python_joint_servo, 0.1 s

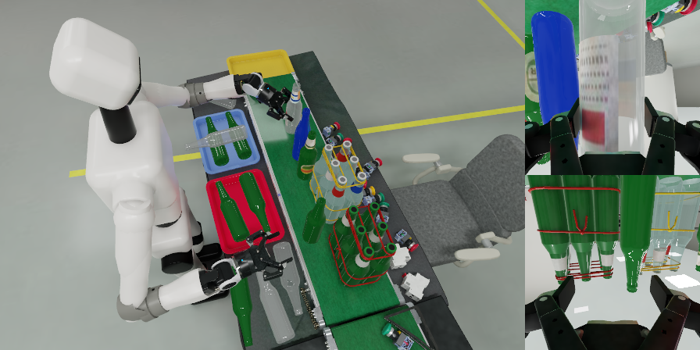R joints 21 -23 -12 -121 -122 7 -14, 387 -304 230, 98 20 0, -20 98 0, 88. L joints -34 31 -19 -72 127 35 28, 573 237 208, 72 -58 -38, 66 75 11, 64. Camera 227 -661 1215, 13 53 -84, 97 -23 0
right.servo_j([0.364, -0.400, -0.211, -2.120, -2.127, 0.120, -0.246])
right.gripper.move(0.088)
left.servo_j([-0.593, 0.543, -0.328, -1.263, 2.224, 0.617, 0.485])
left.gripper.move(0.064)

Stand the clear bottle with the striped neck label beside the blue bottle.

left.servo_j([-0.556, 0.469, -0.318, -1.250, 2.238, 0.546, 0.467])
left.gripper.move(0.022)
